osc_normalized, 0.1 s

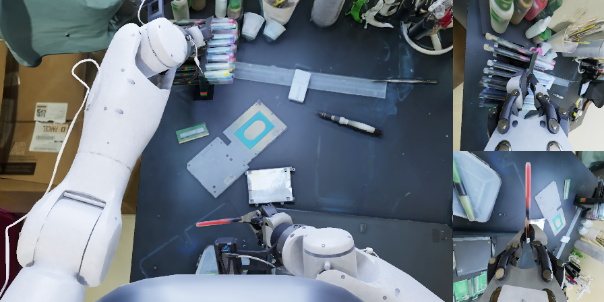R 321 -54 92, 39 43 -82, 85 18 49, 7. L 684 60 138, 56 -30 -78, 21 -85 48, 0. Camera 185 -5 1017, 28 1 -96, 4 -100 0

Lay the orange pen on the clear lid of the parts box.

[-0.088, 0.018, 0.007, 0.013, 0.029, 0.012, 1.00, 0.002, 0.004, 0.001, 0.010, -0.005, -0.004, 1.00]
